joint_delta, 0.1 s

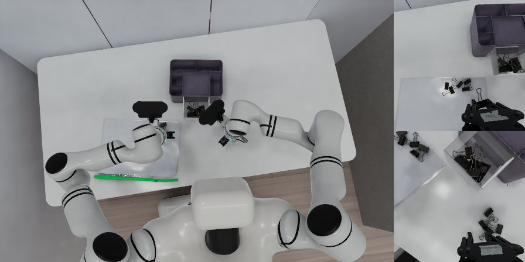R joints 55 101 -138 -86 57 82 31, 277 -107 59, 0 0 -100, 63 -77 0, 31. L joints -51 -91 -47 -107 -50 88 111, 309 123 124, 20 -3 -98, -14 -99 0, 24. Camera 119 28 1183, 17 -2 -98, -13 -99 0

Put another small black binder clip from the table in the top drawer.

R497503495510499492493499 L500500499501499499500476
